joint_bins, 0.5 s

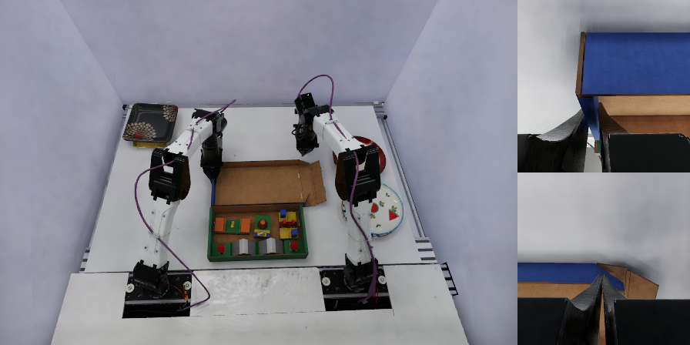R joints 15 128 111 -55 3 13, 460 -186 64, 31 2 -95, 2 -100 -1, 0. L joints -20 143 126 -86 4 -20, 369 151 29, -22 0 -98, 1 -100 -1, 8. Camera -158 4 953, 51 -2 -86, -3 -100 1

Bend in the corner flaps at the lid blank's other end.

130 126 100 138 125 132 0 128 128 128 128 128 128 0
